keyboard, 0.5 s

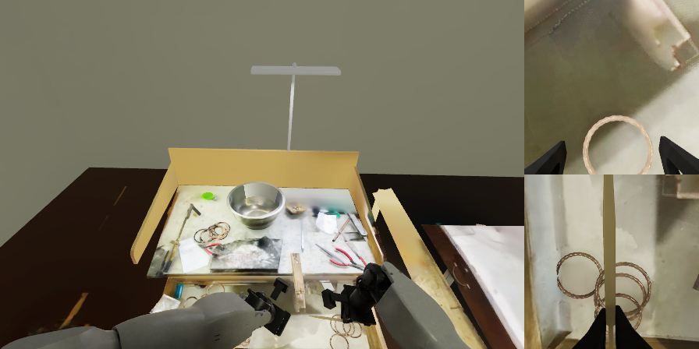R 246 777 392, -24 97 1, 2 -1 100, 7. L 35 834 432, 26 89 38, 81 2 -59, 72. Base. Camera 760, 0 56 83, 100 0 0

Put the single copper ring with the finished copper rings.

R> x7 L> f4 x2
